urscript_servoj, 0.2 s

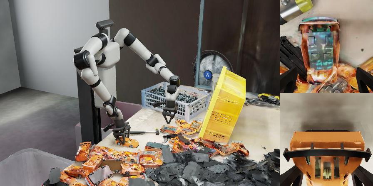R joints -58 74 -111 -112 -87 -1 -29, 230 -273 24, 30 -2 -95, 2 100 -2, 59. L joints -44 13 -56 -76 -53 -44 -78, 437 -37 83, 1 2 -100, 5 100 2, 75. Camera 806 -1664 864, -31 89 -34, 94 33 0
servoj([-1.0172, 1.2871, -1.9357, -1.9496, -1.5241, -0.0180, -0.5040]) # right
rq_move(89) # right
servoj([-0.7671, 0.2284, -0.9824, -1.3348, -0.9209, -0.7636, -1.3574]) # left
rq_move(41) # left

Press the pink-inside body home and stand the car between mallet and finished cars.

servoj([-1.0069, 1.2775, -1.9317, -1.9466, -1.5301, 0.0008, -0.5018]) # right
rq_move(127) # right
servoj([-0.7631, 0.2313, -0.9791, -1.3392, -0.9188, -0.7658, -1.3509]) # left
